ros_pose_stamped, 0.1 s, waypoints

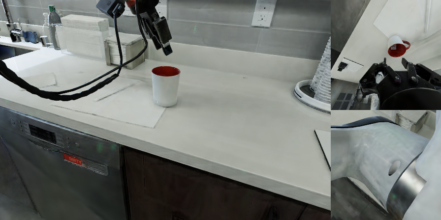R 676 -219 191, 31 -28 -91, 65 76 -1, 60. Camera 139 -476 352, 78 35 -52, 43 -90 2
pose: {position: {x: 0.6757, y: -0.2190, z: 0.1906}, orientation: {x: 0.336, y: 0.917, z: -0.079, w: 0.198}}
gripper: {position: 0.0596}

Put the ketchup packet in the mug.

pose: {position: {x: 0.6703, y: -0.2159, z: 0.1933}, orientation: {x: 0.330, y: 0.920, z: -0.072, w: 0.198}}
gripper: {position: 0.0600}
